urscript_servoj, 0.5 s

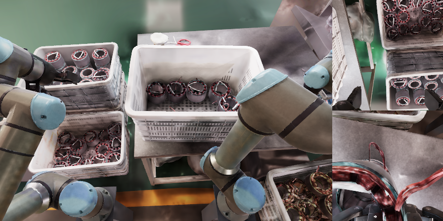R joints 36 -82 102 -111 -90 -66, 417 -660 188, 0 0 -100, -22 98 0, 23. L joints 72 -126 111 -103 -83 -14, 374 362 430, 47 -1 -88, 3 100 0, 88. Camera -124 -23 982, 54 1 -84, -2 -100 -2
servoj([0.6247, -1.4228, 1.7871, -1.9435, -1.5720, -1.1551]) # right
rq_move(187) # right
servoj([1.2549, -2.2002, 1.9412, -1.7937, -1.4494, -0.2449]) # left
rq_move(0) # left

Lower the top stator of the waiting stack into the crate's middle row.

servoj([0.6279, -1.4353, 1.7599, -1.9080, -1.5763, -1.1950]) # right
rq_move(255) # right
